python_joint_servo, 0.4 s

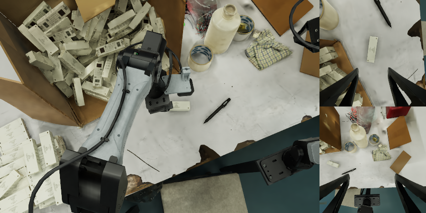R joints -13 76 98 -84 -5 -11, 269 -357 304, 47 -2 -88, -2 -100 1, 98. L joints -38 121 107 -70 16 64, 315 5 104, -9 -28 -96, -98 22 2, 66. Camera 100 106 754, 29 -12 -95, -37 -93 0
right.servo_j([-0.229, 1.330, 1.715, -1.473, -0.088, -0.188])
right.gripper.move(0.098)
left.servo_j([-0.657, 2.120, 1.876, -1.218, 0.285, 1.113])
left.gripper.move(0.066)

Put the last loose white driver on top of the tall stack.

left.servo_j([-0.703, 2.217, 1.971, -1.223, 0.326, 1.218])
